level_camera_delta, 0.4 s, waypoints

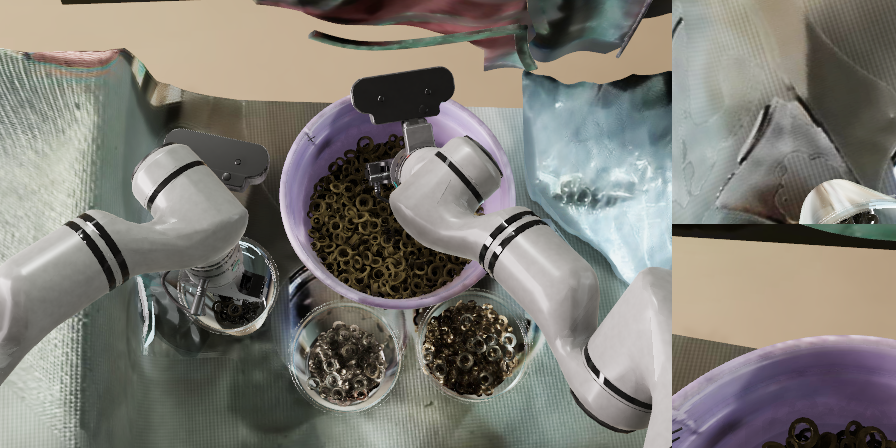R 75 1003 385, -7 91 40, 98 -1 18, 31. L -118 980 228, 0 100 0, 98 0 -22, 18. Camera 1063, 0 95 30, 100 0 0

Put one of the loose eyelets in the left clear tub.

R498502498499501501481 L500501500500500500512
